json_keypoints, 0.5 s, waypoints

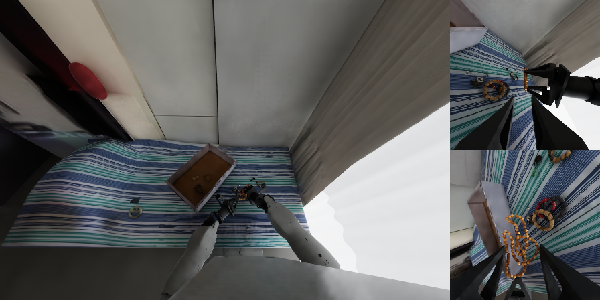R 457 -90 159, 53 35 -77, -62 -47 -63, 58. L 404 -12 173, 69 -70 -18, -36 -55 75, 30. Base. Camera 159 58 1041, 59 0 -81, 0 -100 0
{"right": {"points": [393.2, -132.2, 252.0, 480.9, -72.1, 184.0, 432.6, -108.6, 134.5]}, "left": {"points": [320.8, 71.8, 195.0, 395.0, -25.8, 192.2, 413.2, 2.1, 154.4]}, "base": [0.0, 0.0, 0.000]}

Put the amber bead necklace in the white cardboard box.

{"right": {"points": [393.2, -132.1, 252.0, 478.9, -73.6, 181.9, 434.5, -107.3, 136.4]}, "left": {"points": [339.8, 51.0, 190.1, 413.5, -47.1, 188.1, 432.2, -18.8, 149.7]}, "base": [-0.1, 0.0, 0.001]}
